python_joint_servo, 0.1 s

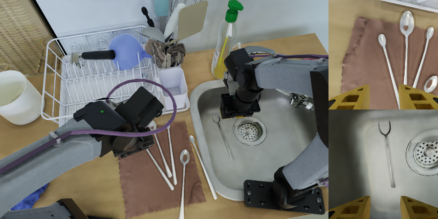R joints 26 94 48 -39 -4 14, 261 -207 166, 6 9 -99, -4 -100 -9, 27. L joints -37 75 52 -54 -10 -62, 180 91 264, 28 -6 -96, 18 -98 12, 26. Camera -74 21 882, 48 -2 -88, -14 -99 -5
right.servo_j([0.452, 1.648, 0.831, -0.678, -0.073, 0.239])
right.gripper.move(0.027)
left.servo_j([-0.647, 1.303, 0.912, -0.951, -0.182, -1.081])
left.gripper.move(0.026)

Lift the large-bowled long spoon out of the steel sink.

right.servo_j([0.427, 1.733, 0.773, -0.563, -0.114, 0.145])
right.gripper.move(0.026)
left.servo_j([-0.680, 1.381, 0.897, -0.892, -0.161, -1.209])
left.gripper.move(0.025)
